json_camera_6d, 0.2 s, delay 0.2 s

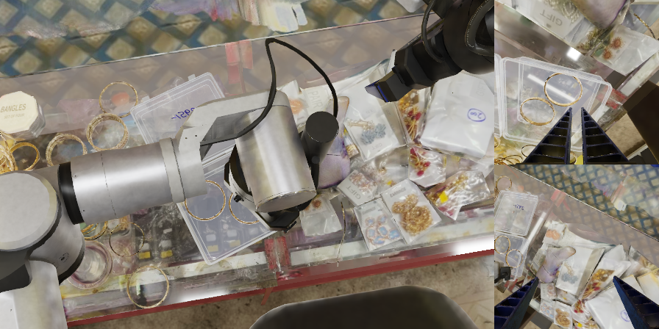R 203 -133 834, -37 1 93, 75 -58 30, 103. L 16 67 925, 0 27 96, 69 70 -20, 14. Camera 966, 0 -28 -96
{"right": {"position": [0.203, -0.133, 0.834], "rotation": [-0.546, -0.813, -0.205, 0.753, -0.583, 0.305], "gripper": 0.103}, "left": {"position": [0.016, 0.067, 0.925], "rotation": [0.724, -0.664, 0.188, 0.690, 0.696, -0.200], "gripper": 0.014}}

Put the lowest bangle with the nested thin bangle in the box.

{"right": {"position": [0.203, -0.133, 0.834], "rotation": [-0.545, -0.813, -0.206, 0.753, -0.583, 0.306], "gripper": 0.103}, "left": {"position": [-0.041, 0.050, 0.921], "rotation": [0.722, -0.665, 0.190, 0.692, 0.694, -0.197], "gripper": 0.014}}
